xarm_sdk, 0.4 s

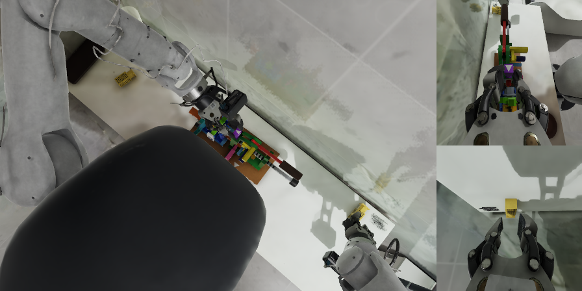R 378 -385 55, 52 -2 -85, 3 100 0, 32. L 333 54 152, -1 -87 -50, -100 -3 6, 16. Camera 156 -38 994, 14 12 -98, 65 -76 0
right.set_servo_cartesian([378.0, -385.1, 55.4, -180.0, 31.3, 178.1])
right.set_gripper_position(227)
left.set_servo_cartesian([333.0, 54.4, 151.9, 172.8, -59.7, -82.1])
left.set_gripper_position(111)

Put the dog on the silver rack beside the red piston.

right.set_servo_cartesian([378.0, -385.1, 55.3, -179.9, 31.3, 178.2])
right.set_gripper_position(230)
left.set_servo_cartesian([330.4, 55.4, 142.3, 176.9, -59.3, -85.1])
left.set_gripper_position(0)
